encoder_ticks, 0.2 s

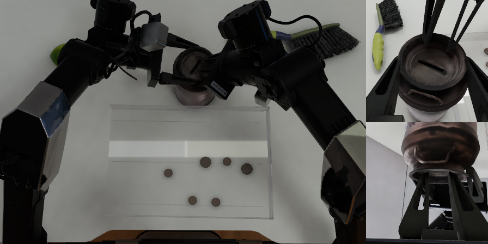R joints 33 124 -125 54 13 156, 394 -35 167, 34 50 -80, -86 50 -5, 23. L joints -23 131 -107 16 -67 41, 406 -7 151, -10 -96 -26, -99 10 0, 67. Camera 103 1 876, 25 1 -97, 0 -100 -1
2420,3463,626,2661,2194,3819,23,1791,3544,834,2225,1281,2509,67

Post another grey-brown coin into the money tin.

2457,3452,576,2731,2128,3753,30,1791,3544,834,2225,1281,2509,60
